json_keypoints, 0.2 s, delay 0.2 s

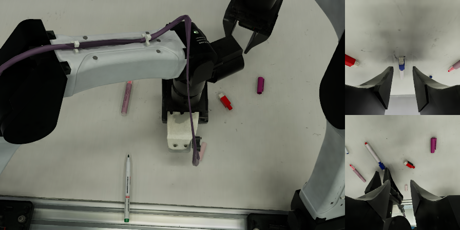R 348 -180 147, 15 6 -99, -34 -94 -11, 38. L 283 -72 29, 12 4 -99, -5 100 3, 40. Camera -99 -65 704, 44 2 -90, 5 -100 1
{"right": {"points": [330.2, -187.3, 265.5, 357.9, -152.6, 150.2, 338.4, -207.0, 143.8]}, "left": {"points": [268.5, -77.3, 148.3, 281.6, -42.5, 30.4, 284.8, -102.2, 28.3]}}

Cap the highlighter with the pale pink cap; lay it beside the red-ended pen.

{"right": {"points": [292.8, -267.1, 281.3, 329.9, -235.4, 167.8, 313.5, -290.7, 161.9]}, "left": {"points": [271.3, -58.9, 196.6, 272.0, -29.5, 76.5, 297.5, -83.3, 78.3]}}
